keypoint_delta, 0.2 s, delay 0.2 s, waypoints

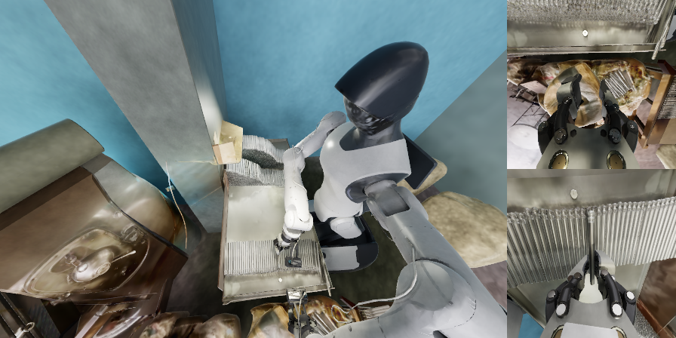R 123 876 190, -25 93 -28, -97 -26 1, 9. L 165 820 -49, -4 93 38, 100 0 9, 29. Camera 1009, 0 77 64, 100 1 0

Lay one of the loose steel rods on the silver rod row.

R502505489492498500508502500 L500500500504501501495500500
